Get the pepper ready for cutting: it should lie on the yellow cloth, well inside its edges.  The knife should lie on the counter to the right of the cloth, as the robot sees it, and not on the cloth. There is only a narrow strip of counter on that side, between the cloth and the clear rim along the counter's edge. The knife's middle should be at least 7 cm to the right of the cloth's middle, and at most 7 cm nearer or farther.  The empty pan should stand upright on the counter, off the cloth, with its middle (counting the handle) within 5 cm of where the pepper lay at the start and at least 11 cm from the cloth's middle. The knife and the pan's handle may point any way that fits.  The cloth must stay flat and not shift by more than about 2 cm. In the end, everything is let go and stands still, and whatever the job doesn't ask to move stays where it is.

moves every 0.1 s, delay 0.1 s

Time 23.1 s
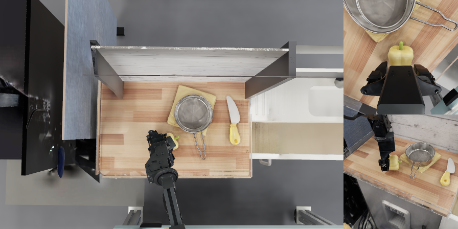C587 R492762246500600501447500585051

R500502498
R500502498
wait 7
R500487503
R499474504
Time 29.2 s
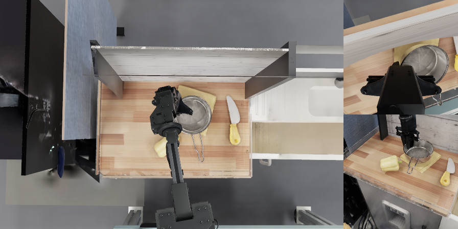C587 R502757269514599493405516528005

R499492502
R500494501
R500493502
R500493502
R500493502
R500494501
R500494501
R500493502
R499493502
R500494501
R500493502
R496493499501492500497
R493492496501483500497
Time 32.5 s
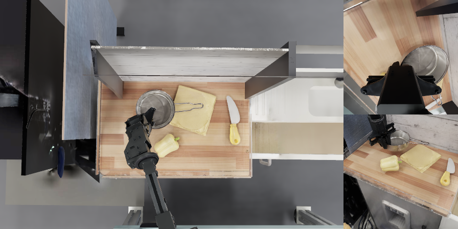C587 R485756260508599511464513408005

R486499493501481502497
R487500495502480502497
R490502496502483501497
R493503497501487501497
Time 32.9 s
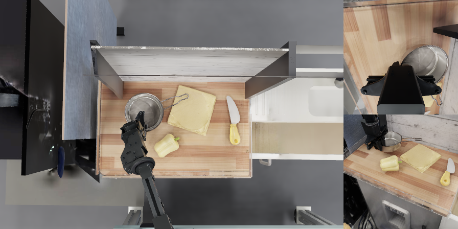C587 R481758257504599513491513401005

R494503497501489502497
R495502498501492502497
R497503499500491501497
R498504501500488501497
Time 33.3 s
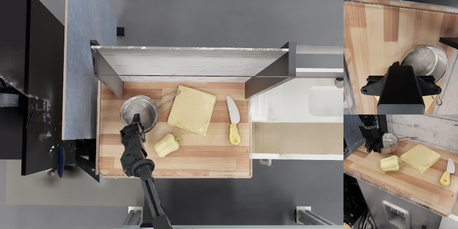C587 R480760256501599514507513401005

R499504500500489501497
R500502500500495501497
hold
hold
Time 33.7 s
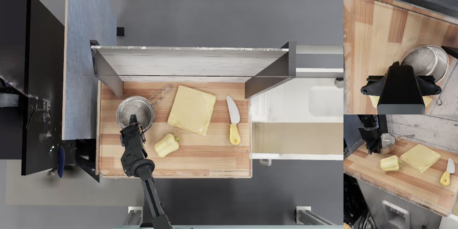C587 R479761256499599514520514403005

hold
hold
hold
hold
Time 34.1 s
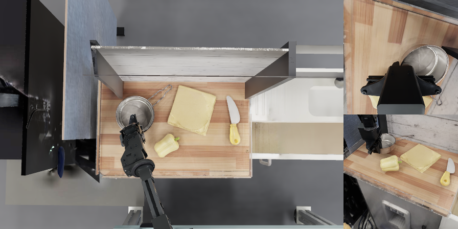C587 R479761256499599514519514403005

R500502503
R500504505
R500505506
R500504504
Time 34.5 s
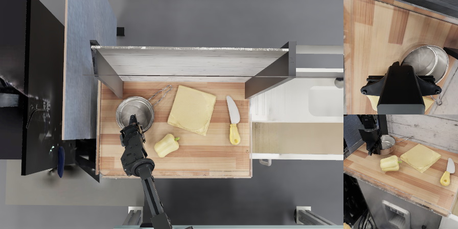C587 R479762256499599512520512403005

R500500504501500500519
R501500503501500500519
R500500503501500500514
R501500502
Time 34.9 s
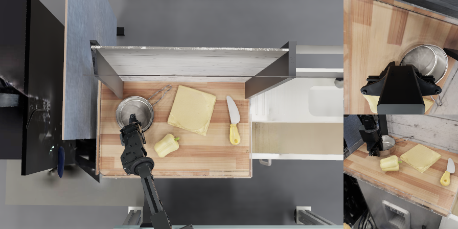C587 R478763257499599513520513403021

R501499502
hold
hold
hold
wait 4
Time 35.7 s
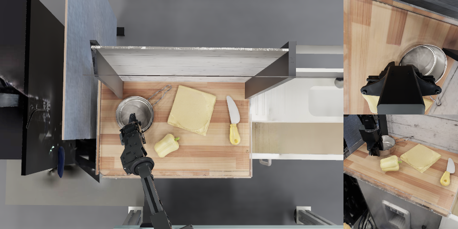C587 R478763257498599514520514403022

hold
R500489500
R500478500
R503466498499499500500
R505458497500497500500
R513469491499492500530
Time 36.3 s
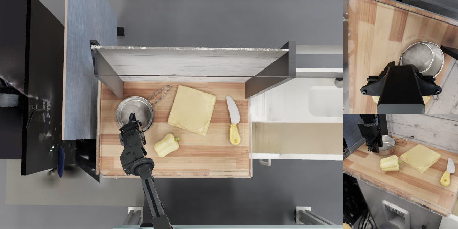C587 R479756256500599510522510403022

R519483485498488500530
R515492489498493500518
R515496488497494499500
R514497487496491499500
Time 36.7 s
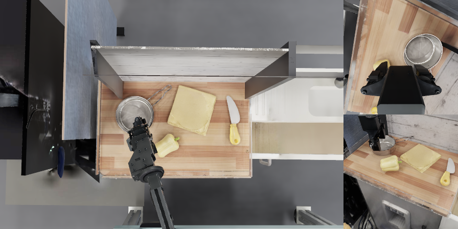C587 R484750254499600509535509407051

R515497486496492499500
R513498490497494499500
R510500491497495499500
R508502492497495500500
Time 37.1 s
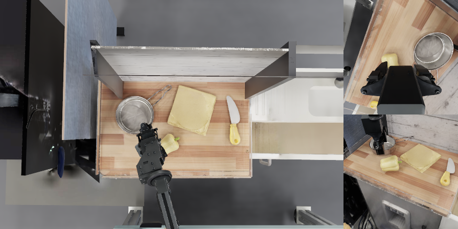C587 R489750250500600505547504412051

R507501493498496500500
R507501493498497500500
R507501493498496500500
R506501493497496499500
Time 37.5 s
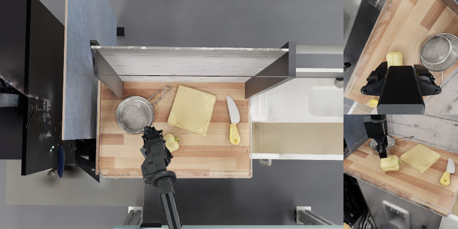C587 R492751248501600502553501415051

R504500494
R501499496
R501499497
R501499496
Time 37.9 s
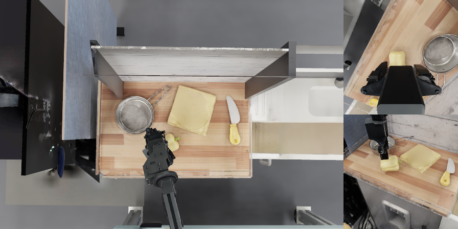C587 R493751248501600501555500416051

R501499496
R501499497
R501499497
R501499497
R501499497
R501498497
R501499497
R501499497
R501499497
R506505497
R511512497
R510520497
R505525498
R502524496
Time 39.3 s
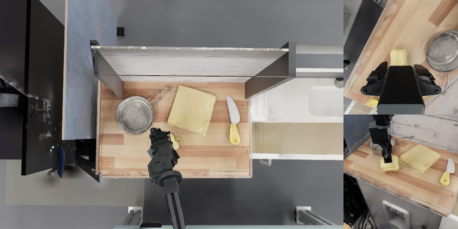C587 R495755248501600502555501417051

R501520495
R500512497
R500510496
R500506496499500500460
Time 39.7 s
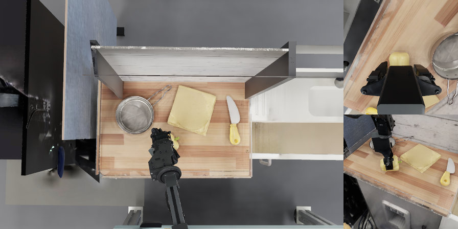C587 R496761248501600501555500417051

R500504496499500500460
R500502497499500500460
R500502496499500500460
R500502497499500500461
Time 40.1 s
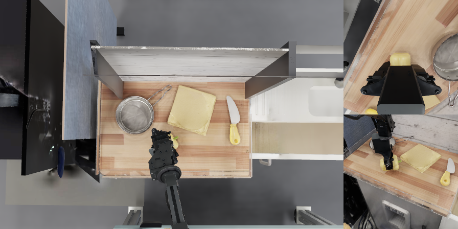C587 R496762248501600501555500417041

R500502497499500500461
R500494499
R499485501
R499477500
R499473501
R499479502
